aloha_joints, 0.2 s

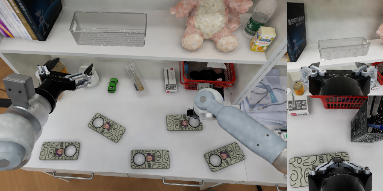R joints 0 50 -59 79 129 -41 57, 568 -221 14, 22 -5 -98, 0 -100 5, 0. L joints 13 -17 13 -136 -109 28 -59, 532 209 438, 92 -11 -37, -12 -99 -1, 101. Camera 170 -18 922, 48 4 -88, 8 -100 0
[0.225, -0.301, 0.233, -2.375, -1.907, 0.482, -1.029, 1.00, 0.002, 0.877, -1.031, 1.379, 2.255, -0.711, 0.996, 0.00]

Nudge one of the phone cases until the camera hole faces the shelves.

[0.225, -0.301, 0.233, -2.375, -1.907, 0.482, -1.029, 1.00, 0.025, 0.856, -1.058, 1.319, 2.205, -0.718, 0.768, 0.00]
